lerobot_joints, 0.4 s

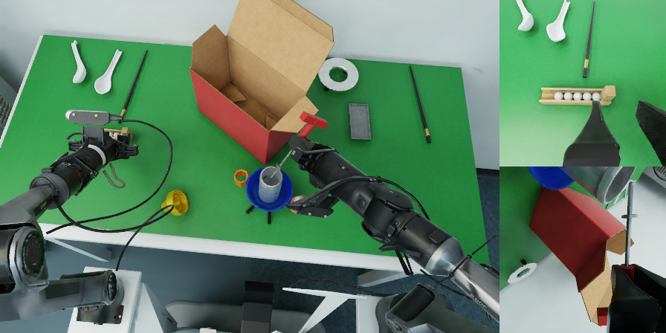R joints 42 66 -39 -52 4 -78, 277 -75 232, 71 55 -44, -16 73 67, 14. L joints 10 84 -28 48 -10 -42, 339 332 81, 71 -1 -71, -2 -100 -1, 43. Camera -30 1 861, 38 2 -93, 7 -100 0
{"right_j1.pos": 42.4, "right_j2.pos": 66.4, "right_j3.pos": -38.7, "right_j4.pos": -52.5, "right_j5.pos": 4.1, "right_j6.pos": -77.6, "right_grip.pos": 14, "left_j1.pos": 10.2, "left_j2.pos": 83.9, "left_j3.pos": -28.2, "left_j4.pos": 48.2, "left_j5.pos": -10.2, "left_j6.pos": -41.7, "left_grip.pos": 43}

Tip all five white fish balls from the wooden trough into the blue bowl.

{"right_j1.pos": 43.6, "right_j2.pos": 66.5, "right_j3.pos": -41.2, "right_j4.pos": -53.5, "right_j5.pos": 7.5, "right_j6.pos": -77.5, "right_grip.pos": 0, "left_j1.pos": 10.2, "left_j2.pos": 83.9, "left_j3.pos": -28.2, "left_j4.pos": 48.2, "left_j5.pos": -10.2, "left_j6.pos": -41.7, "left_grip.pos": 42}
